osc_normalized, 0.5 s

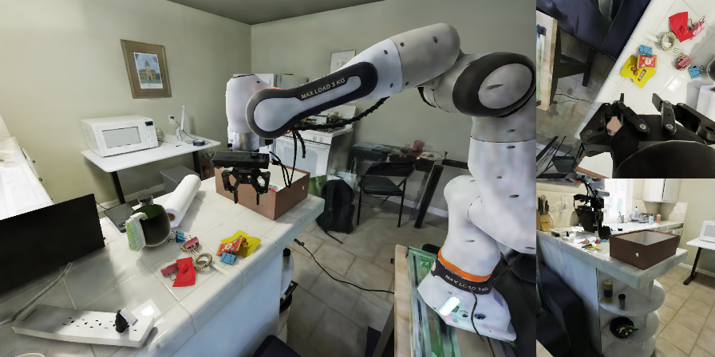R 595 223 136, -2 1 -100, 91 41 -2, 64. Camera 262 676 471, 45 -79 -42, -86 -51 2

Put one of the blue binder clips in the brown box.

[-0.049, 0.337, -0.143, 0.005, 0.009, -0.168, -0.44]
